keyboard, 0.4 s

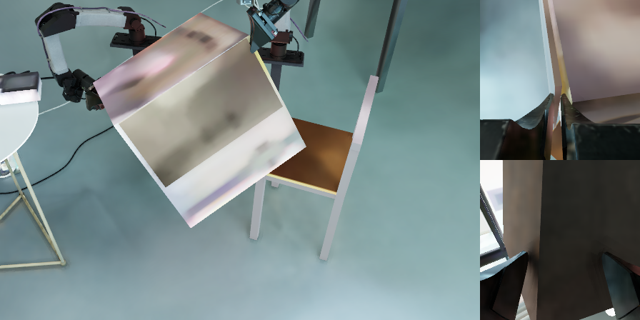R -448 1279 1521, 81 19 -56, 58 -8 81, 85. L 70 900 1314, -72 59 -38, -23 31 92, 8. Camera 1802, 3 73 68, 100 -4 0

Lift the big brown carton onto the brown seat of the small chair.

R> d17 r1 s5 l3 x5 L> d22 f4 w11 q1 j1 x8
